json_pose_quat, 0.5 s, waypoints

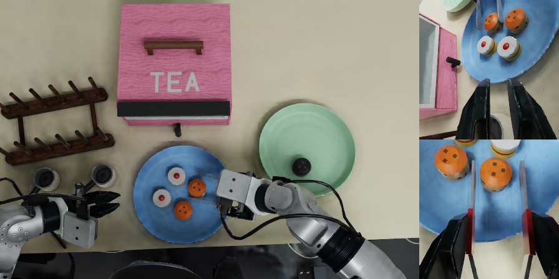R 237 -76 44, 20 63 -75, 97 -24 6, 51. L 209 123 87, 31 -76 -58, -80 12 -59, 14. Camera 93 -53 930, 27 1 -96, 4 -100 0
{"right": {"position": [0.237, -0.076, 0.044], "rotation": [0.195, -0.732, -0.585, -0.291], "gripper": 0.051}, "left": {"position": [0.209, 0.123, 0.087], "rotation": [0.086, 0.486, -0.742, 0.453], "gripper": 0.014}}

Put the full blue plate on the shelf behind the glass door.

{"right": {"position": [0.266, -0.113, 0.091], "rotation": [0.125, -0.800, -0.496, -0.314], "gripper": 0.046}, "left": {"position": [0.177, 0.102, 0.055], "rotation": [-0.060, 0.289, -0.907, 0.299], "gripper": 0.012}}
